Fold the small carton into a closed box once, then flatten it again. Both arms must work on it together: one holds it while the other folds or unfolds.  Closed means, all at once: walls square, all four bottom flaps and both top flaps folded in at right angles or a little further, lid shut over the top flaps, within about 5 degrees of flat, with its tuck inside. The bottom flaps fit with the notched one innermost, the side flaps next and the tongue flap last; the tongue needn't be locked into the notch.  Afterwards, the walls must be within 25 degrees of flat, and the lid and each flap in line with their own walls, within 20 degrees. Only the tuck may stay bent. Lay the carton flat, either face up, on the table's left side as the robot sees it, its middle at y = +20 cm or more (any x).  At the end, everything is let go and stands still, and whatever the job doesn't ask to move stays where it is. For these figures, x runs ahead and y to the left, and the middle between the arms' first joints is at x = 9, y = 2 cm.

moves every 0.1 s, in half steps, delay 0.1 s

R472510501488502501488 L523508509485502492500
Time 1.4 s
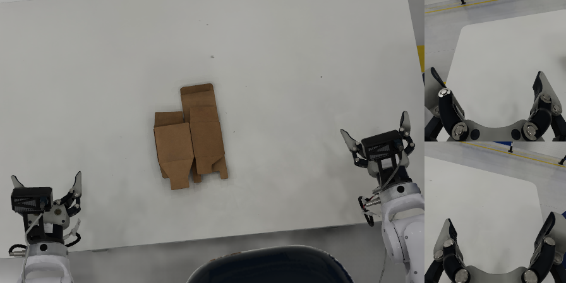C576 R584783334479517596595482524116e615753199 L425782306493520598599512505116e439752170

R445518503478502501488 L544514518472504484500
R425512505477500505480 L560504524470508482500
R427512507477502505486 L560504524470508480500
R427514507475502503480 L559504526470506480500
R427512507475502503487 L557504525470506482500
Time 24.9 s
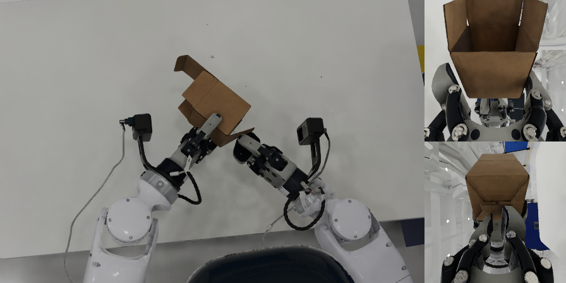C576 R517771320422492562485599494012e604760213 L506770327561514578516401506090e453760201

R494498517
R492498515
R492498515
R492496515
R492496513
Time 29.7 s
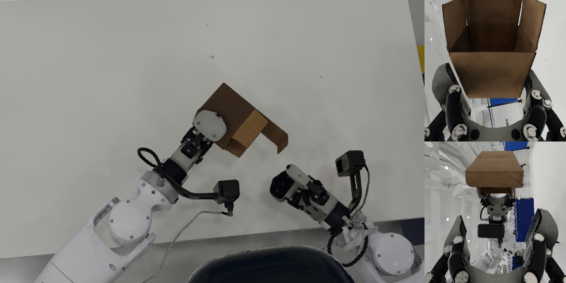C576 R536773304422491562485599495090e617752199 L507769327561514578486599494090e420741220

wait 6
R477494519
R455490539
R457486535
R457488535
R450492542
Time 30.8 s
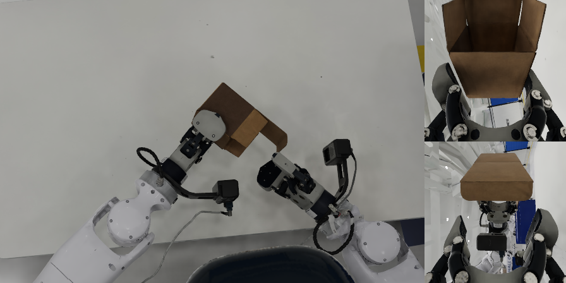C576 R528772310422492562486599495090e612755204 L507769327561514578485599494090e420740220

R460488533
R466490528
R464496530
R473496521500500500481
R489496509500500500481
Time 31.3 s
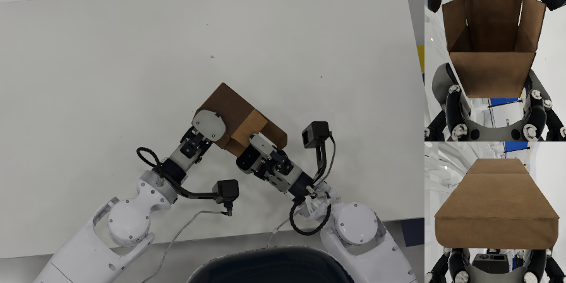C576 R518770318422491562485599495084e606759211 L507769327561514578485599494090e420740220

R498502504500500500468
R498500504500500500478
R493500505500500500473
R489498507500500500482
R485498510500500500481
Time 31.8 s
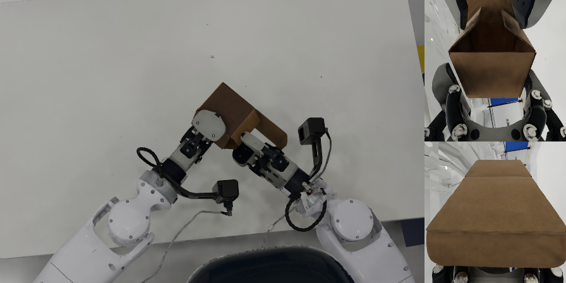C576 R517770319422491562485599496040e605759212 L507769327561514578485599494090e420740220

R482498514500500500489
R513500492498500500491
R544504467498500500495
R540510471
R540510469500500500495
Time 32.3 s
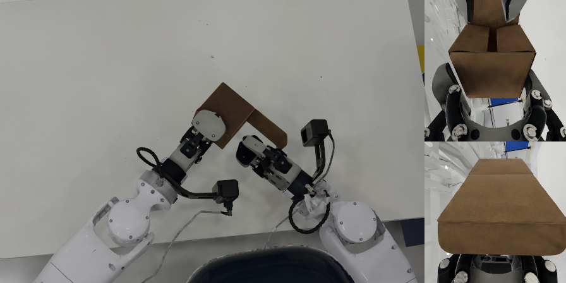C576 R521770316422492562486599495027e607758210 L507769327561514578485599494090e420740220

R549506460
R540512469
R540510469
R553504462
R542508471
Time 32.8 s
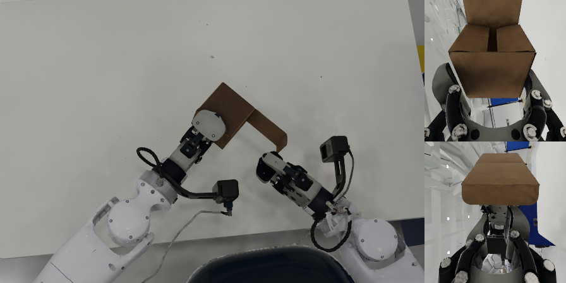C576 R532771308422490561485599496023e613755204 L507769327561514578485599494090e420740220

R535510506
R537506529
R534506532
R509502521
R490498517
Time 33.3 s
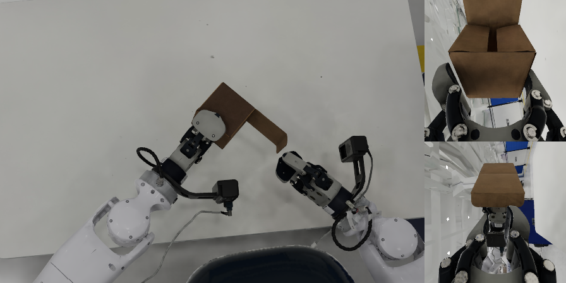C576 R538773311422491562485599496023e617753204 L507769327561514578485599494090e420740220

R481496508
R478496501
R478496497
R482494498
R484496498
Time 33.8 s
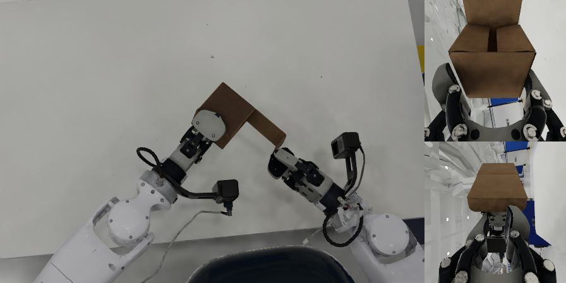C576 R533772312422491562485599495023e615754205 L507769327561514578485599494090e420740220

R486496498
R484496498
R484496498
R490496499
R496498500
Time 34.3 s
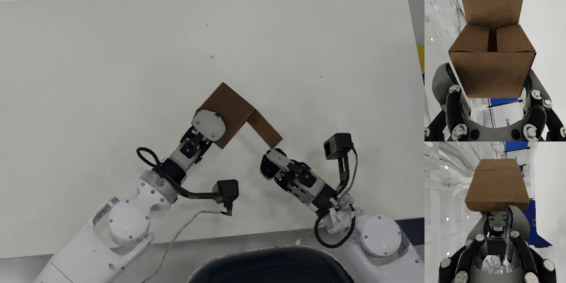C576 R530772312422491562485599495023e613755205 L507769327561514578485599494090e420740220

hold
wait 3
R500498502
R498498502498502500500
hold
hold
